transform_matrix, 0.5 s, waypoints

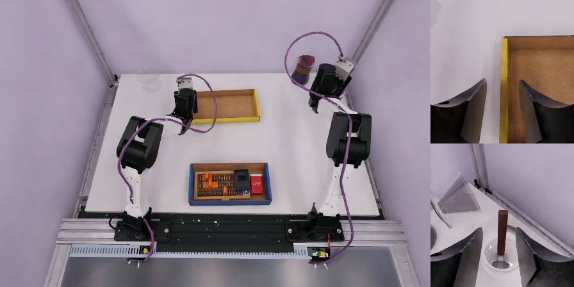R 561 -466 156, 63 -75 -20, -76 -65 2, 40. L 542 174 66, 93 7 -37, 7 -100 -3, 40. Camera -179 25 966, 49 2 -87, 1 -100 -2
right matrix: 0.146 -0.759 0.634 0.561 -0.135 -0.650 -0.748 -0.466 0.980 0.024 -0.198 0.156; gripper: 0.040
left matrix: 0.371 0.069 0.926 0.542 0.000 -0.997 0.074 0.174 0.929 -0.027 -0.370 0.066; gripper: 0.040

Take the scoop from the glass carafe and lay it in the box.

right matrix: 0.146 -0.761 0.633 0.565 -0.136 -0.649 -0.749 -0.474 0.980 0.023 -0.198 0.151
left matrix: 0.344 0.053 0.938 0.550 0.006 -0.999 0.054 0.172 0.939 -0.013 -0.344 0.079
